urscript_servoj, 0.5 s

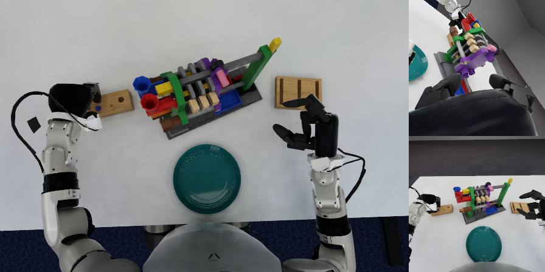R joints 9 -40 -2 -22 6 -1 -10, 298 -157 183, 45 87 -20, 71 -21 68, 44, tips -14 54 126, -15 107 124, -48 41 56. L joints -24 44 -11 32 46 -11 -9, 368 287 57, 14 -4 -99, 96 -25 15, 23, tips 8 61 123, 9 91 130, 47 35 55. Camera 155 15 692, 20 -1 -98, -3 -100 1
servoj([0.1558, -0.6927, -0.0365, -0.3775, 0.1129, -0.0185, -0.1715]) # right
rq_move(136) # right
set_thumb([-0.014, 0.054, 0.126]) # right
set_index([-0.015, 0.107, 0.124]) # right
set_middle([-0.048, 0.041, 0.056]) # right
servoj([-0.4124, 0.7762, -0.1958, 0.5525, 0.8041, -0.1908, -0.1546]) # left
rq_move(194) # left
set_thumb([0.008, 0.061, 0.123]) # left
set_index([0.009, 0.091, 0.130]) # left
set_middle([0.047, 0.035, 0.055]) # left

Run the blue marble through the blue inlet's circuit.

rq_move(120) # right
servoj([-0.4244, 0.7539, -0.2159, 0.6119, 0.8232, -0.2094, -0.1064]) # left
rq_move(177) # left
set_index([0.009, 0.091, 0.129]) # left
